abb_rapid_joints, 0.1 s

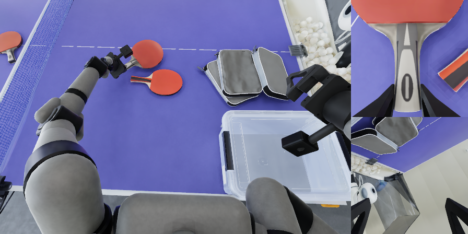R joints 43 69 127 -142 30 -39 -89, 273 -251 452, 79 0 -62, 31 87 40, 89. L joints -41 30 -33 -56 3 22 -36, 633 299 62, 53 -19 -83, -70 -65 -30, 30. Camera 49 12 775, 42 2 -91, 4 -100 0
T_ROB_R: MoveAbsJ [42.9,69.1,126.6,-141.6,29.6,-39.0,-89.4], vmax, fine, tool0;
T_ROB_R: g_MoveTo 89.4;
T_ROB_L: MoveAbsJ [-40.8,29.9,-33.2,-55.7,2.6,21.6,-36.4], vmax, fine, tool0;
T_ROB_L: g_MoveTo 29.8;

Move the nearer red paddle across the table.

T_ROB_R: g_MoveTo 89.2;
T_ROB_L: MoveAbsJ [-40.1,27.8,-31.1,-51.4,-0.8,16.9,-40.6], vmax, fine, tool0;
T_ROB_L: g_MoveTo 0.0;
